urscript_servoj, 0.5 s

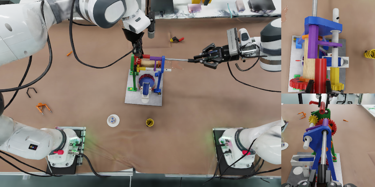R joints 28 -28 -12 -155 73 129 -118, 379 -239 322, 9 87 -48, 100 -9 3, 16. L joints -16 10 -31 -97 -11 109 49, 394 43 347, -17 -21 -96, -99 6 16, 18. Camera -10 28 930, 33 2 -94, 0 -100 -3
servoj([0.4915, -0.4940, -0.2037, -2.6986, 1.2667, 2.2500, -2.0621]) # right
rq_move(206) # right
servoj([-0.2792, 0.1795, -0.5380, -1.7008, -0.1850, 1.8995, 0.8539]) # left
rq_move(202) # left

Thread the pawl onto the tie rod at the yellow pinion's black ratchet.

rq_move(254) # right
servoj([-0.2601, 0.1386, -0.5456, -1.8025, -0.2500, 1.9835, 0.9214]) # left
rq_move(255) # left
